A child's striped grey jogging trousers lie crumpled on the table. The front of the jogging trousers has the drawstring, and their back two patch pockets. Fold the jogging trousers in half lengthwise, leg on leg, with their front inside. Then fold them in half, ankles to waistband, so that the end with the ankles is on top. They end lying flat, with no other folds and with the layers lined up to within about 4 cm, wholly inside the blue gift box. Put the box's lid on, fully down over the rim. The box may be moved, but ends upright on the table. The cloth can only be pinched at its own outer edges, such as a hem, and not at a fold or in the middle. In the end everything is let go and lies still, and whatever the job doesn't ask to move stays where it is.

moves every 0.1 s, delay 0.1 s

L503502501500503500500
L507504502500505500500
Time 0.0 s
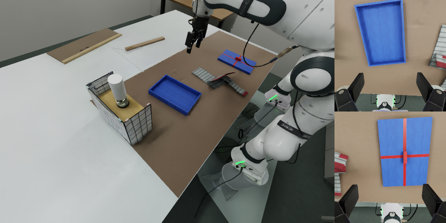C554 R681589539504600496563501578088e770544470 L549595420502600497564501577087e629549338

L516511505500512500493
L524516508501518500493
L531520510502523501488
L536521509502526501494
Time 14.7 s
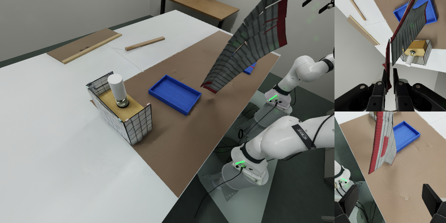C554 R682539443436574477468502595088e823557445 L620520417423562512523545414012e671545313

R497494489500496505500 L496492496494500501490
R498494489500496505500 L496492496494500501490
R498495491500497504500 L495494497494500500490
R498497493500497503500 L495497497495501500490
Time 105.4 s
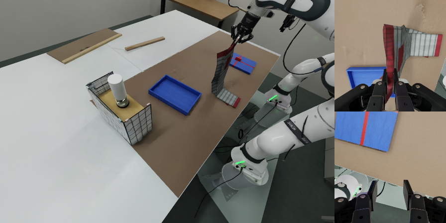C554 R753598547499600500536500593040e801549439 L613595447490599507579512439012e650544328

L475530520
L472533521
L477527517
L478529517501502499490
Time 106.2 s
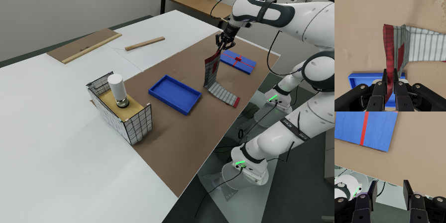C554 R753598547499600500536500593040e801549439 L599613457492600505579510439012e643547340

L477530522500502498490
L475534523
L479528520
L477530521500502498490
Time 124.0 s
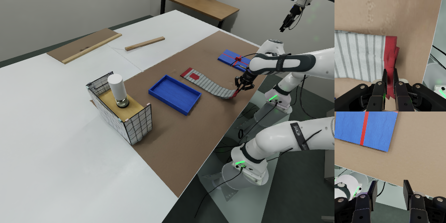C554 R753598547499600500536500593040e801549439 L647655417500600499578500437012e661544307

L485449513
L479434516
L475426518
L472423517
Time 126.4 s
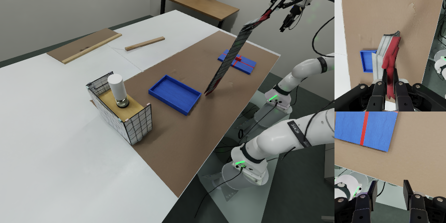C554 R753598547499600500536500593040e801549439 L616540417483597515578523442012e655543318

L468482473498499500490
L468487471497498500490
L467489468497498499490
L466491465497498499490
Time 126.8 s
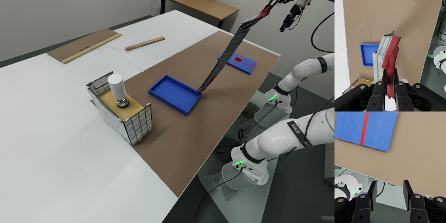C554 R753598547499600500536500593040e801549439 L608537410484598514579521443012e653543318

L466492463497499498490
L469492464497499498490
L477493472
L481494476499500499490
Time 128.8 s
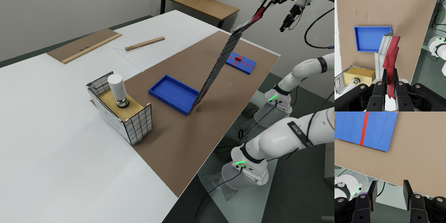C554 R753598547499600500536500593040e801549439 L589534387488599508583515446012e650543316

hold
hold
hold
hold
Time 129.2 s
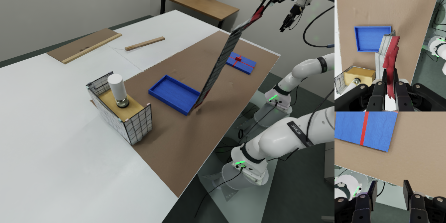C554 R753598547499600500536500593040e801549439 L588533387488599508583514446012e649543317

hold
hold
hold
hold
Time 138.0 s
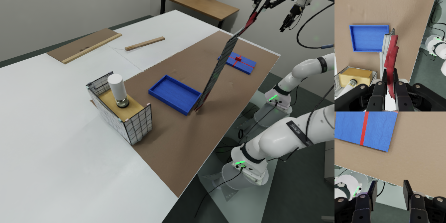C554 R753598547499600500536500593040e801549439 L585541390494600502584506446012e647543320

L475520517500501495490
L473514517502502498490
L469514519503502499490
L466514521504502500490
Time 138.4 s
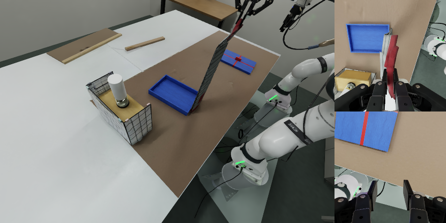C554 R753598547499600500536500593040e801549439 L577548395495600500584504447012e643544325

L467514520504502500490
L467517521503502500490
L466520521503502499490
L469519519503502498490
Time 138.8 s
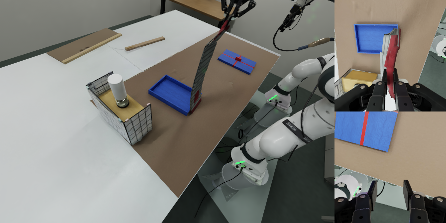C554 R753598547499600500536500593040e801549439 L568552401492600502584507447012e640545328

L468522519502502498490
L467523519502502498490
L469521518502502498490
L468523519502502497490
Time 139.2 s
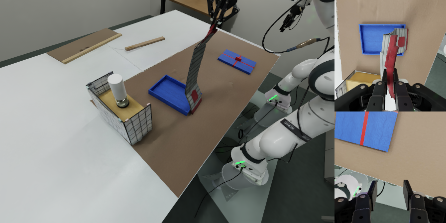C554 R753598547499600500536500593040e801549439 L558560408492600502584508446012e636546333

L467524519502501497490
L469521518502501498490
L469523518502501498490
L469525518503502498490
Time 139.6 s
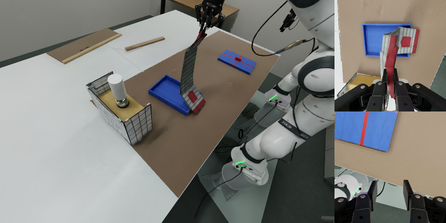C554 R753598547499600500536500593040e801549439 L550569413493600501584507447012e631549338

L471524516503502498490
L470526516503502498490
L470529516502501498490
L472527515502501498490
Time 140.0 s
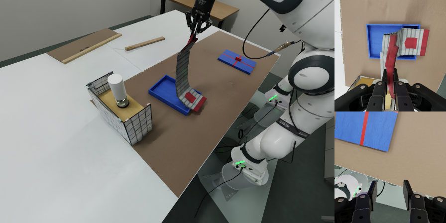C554 R753598547499600500536500593040e801549439 L542578419492600502584507446012e627551342

L471528516502501499490
L470529516503502499490
L471526515503502499490
L470527515504501500490
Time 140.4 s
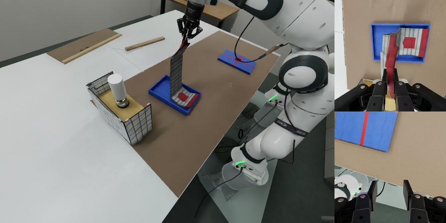C554 R753598547499600500536500593040e801549439 L534588424492600502584508446012e623554346

L468528515504501500490
L470526514504501500490
L469527515504501501490
L466526516505501502490
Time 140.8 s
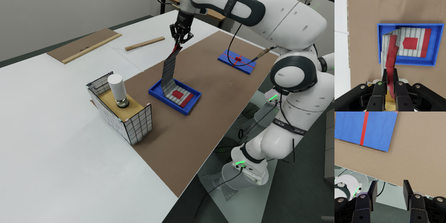C554 R753598547499600500536500593040e801549439 L526597429489599504584511446012e619557349

L468523515505501502490
L465520516506501503490
L462517518507501505490
L464513517507501505490
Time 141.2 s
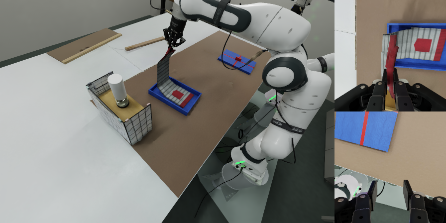C554 R753598547499600500536500593040e801549439 L518604434484599507583517447012e616560352

L461510519508501507490
L458507520508501509490
L458505519508501509490
L462506515507501508490
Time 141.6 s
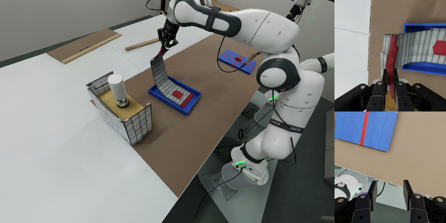C554 R753598547499600500536500593040e801549439 L508608441475596514580528448012e614563354

L464508512506501507490
L485508497502501500490
L505508482498501494490
L521507472495500490490
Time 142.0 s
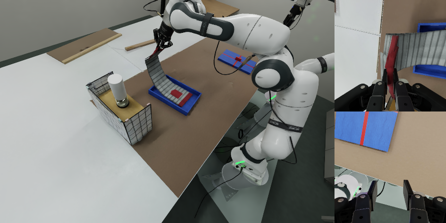C554 R753598547499600500536500593040e801549439 L502611445470594518578535449012e612565355

L523505472495500490490
L531504467494500488490
L538505463493501486490
L544507460492501484490
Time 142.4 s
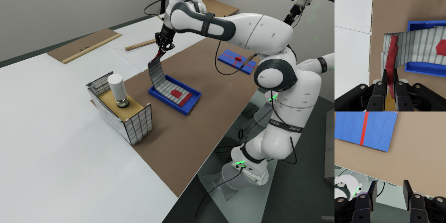C554 R753598547499600500536500593040e801549439 L507613440476596513581527448012e613564354

L537505466494501486490
L538507467495501487490
L541510466495501487490
L546513464495501486490
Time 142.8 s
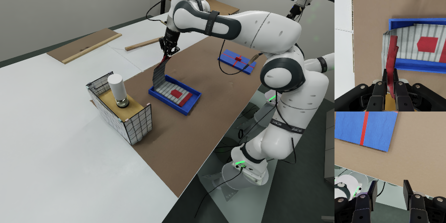C554 R753598547499600500536500593040e801549439 L517616431487599505583513446012e616560351

L539509470496501488490
L539512470497501490490
L540516469498500492490
L543521466499500492490
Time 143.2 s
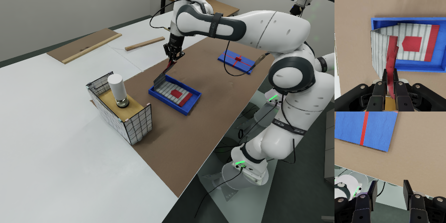C554 R753598547499600500536500593040e801549439 L526621425495600500584504445012e620556347

L535516472500500494490
L533518473501500496490
L533521473
L535526471
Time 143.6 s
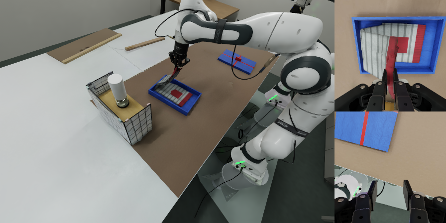C554 R753598547499600500536500593040e801549439 L534627419499600499583500445012e625552343

L530521475
L530521473
L530522473
L532526471
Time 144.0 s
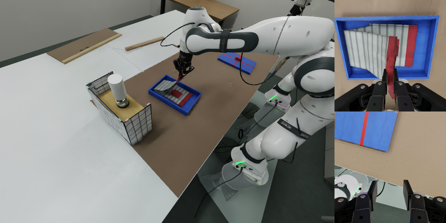C554 R753598547499600500536500593040e801549439 L542636413500600499583499444012e631548336

L525518476
L525520477
L524523477
L522523479
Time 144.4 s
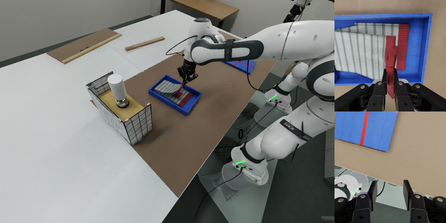C554 R753598547499600500536500593040e801549439 L550644408500600499583499444012e635546332

L522528479
L521531479
L516524483
L516524483
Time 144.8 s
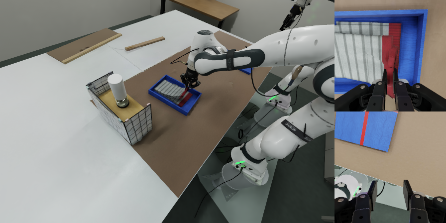C554 R753598547499600500536500593040e801549439 L555653405500600499582499443012e637545329

L514521485
L513520485
L509513488
L508510489
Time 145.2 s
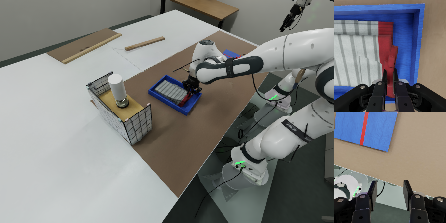C554 R753598547499600500536500593040e801549439 L559661402500600499582499443012e638545329

L507508490
L506507491
L505506491
L504505492
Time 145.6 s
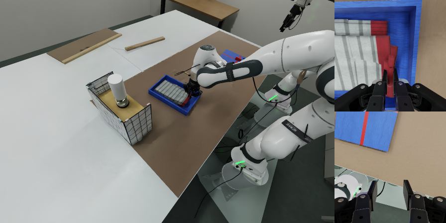C554 R753598547499600500536500593040e801549439 L561666400500600500582499443012e638545328

L504504492
L504503493
L503503493
L502502493
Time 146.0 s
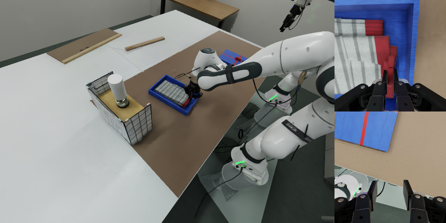C554 R753598547499600500536500593040e801549439 L563669399500600500582500443012e638545328

L501499494500497500490
L500497495500497500490
L499496496
L499495496
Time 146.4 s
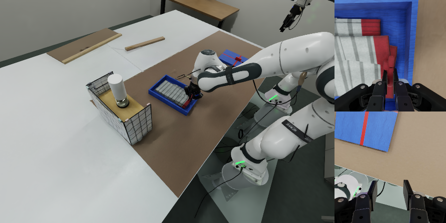C554 R753598547499600500536500593040e801549439 L563669398500600499582499443012e638545328

L499495496
L499496496
L499497495
L499498495
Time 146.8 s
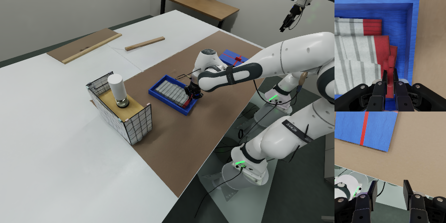C554 R753598547499600500536500593040e801549439 L563669399500600500583500445012e639545328

L500499496
L500500498
hold
hold
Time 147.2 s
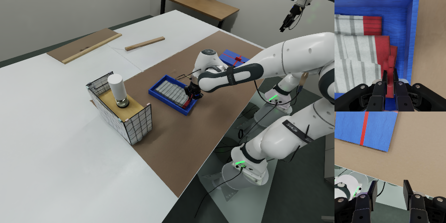C554 R753598547499600500536500593040e801549439 L563668398500600500584500446012e639545327

hold
L501500500500500500514
L501500500500500500513
L501500500500500500513
L501500500500500500506
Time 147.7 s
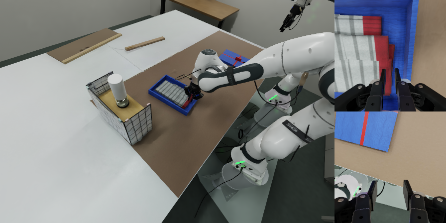C554 R753598547499600500536500593040e801549439 L563668397500600500584500446021e639545327

hold
hold
hold
hold
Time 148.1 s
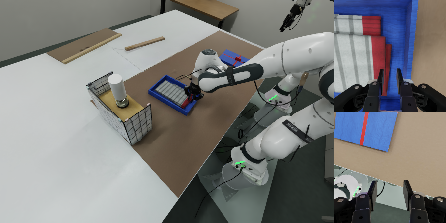C554 R753598547499600500536500593040e801549439 L563668397500600500584500445024e639545327

hold
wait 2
L500493500
L500487500
L501472502
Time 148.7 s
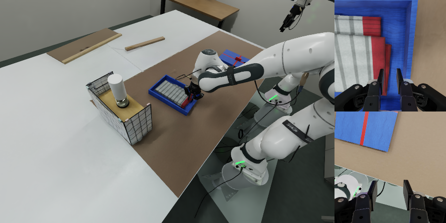C554 R753598547499600500536500593040e801549439 L563667397500600500584500446024e640544326

L503459504
L511459514502500499506
L519465524503501498506
L522476526504501497506
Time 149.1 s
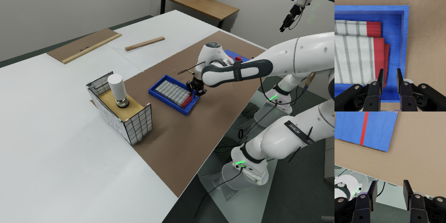C554 R753598547499600500536500593040e801549439 L565658399500600501584501445027e643544323

L528485532505500495507
L531491536505500494507
L533493539505500494507
L525494532504500495500
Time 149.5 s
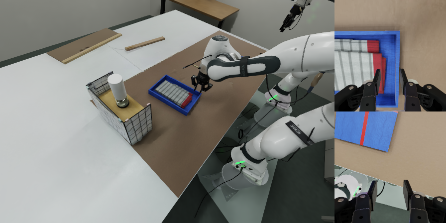C554 R753598547499600500536500593040e801549439 L575653407502600505583501444036e646543321

L525493533505500495507
L527492534505499495507
L531491538506499494507
L524493532505500495500
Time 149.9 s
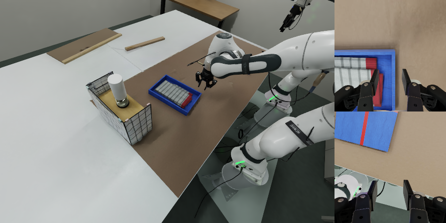C554 R753598547499600500536500593040e801549439 L582652414505600508583500444043e647543321

L525493533505500495507
L526493535506500495507
L530492540506499495506
L523493534505499496500
